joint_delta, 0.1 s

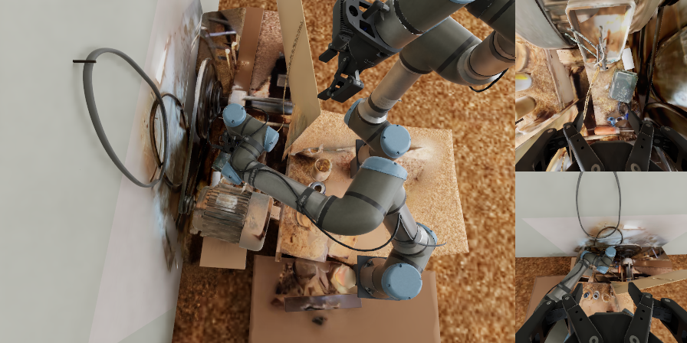R joints -44 -80 -42 -128 72 44, 376 -172 820, 47 1 -88, -1 -100 -1, 87. L joints -119 -132 -69 -72 89 -105, 578 -229 182, -3 3 -100, 97 -24 -4, 87. Camera 487 198 1403, 2 -26 -97, -100 -7 0

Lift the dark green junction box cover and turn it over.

L505414588494492640501
